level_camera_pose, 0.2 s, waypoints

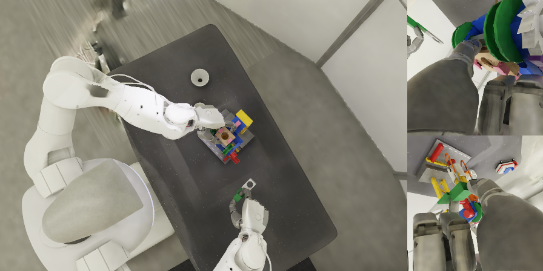R 116 1038 -60, -28 90 34, -74 2 -67, 23, tips -47 -82 194, -44 -111 194, -23 -77 97, -4 -81 91, 15 -88 82. L 70 1026 162, 37 86 -36, 72 -2 70, 44, tips -47 72 199, -47 128 199, -21 75 100, -1 76 94, 18 83 84. Camera 1322, 0 99 16, 100 0 0
R529760235472590534426502433023t500500500i500500500m500500500r500500500l500500500 L518757290537586464572498570044t500500500i500500500m500500500r500500500l500500500

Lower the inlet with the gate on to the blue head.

R529760235472590534426502433000 L518757290537586464572498570058t498496501i499502500
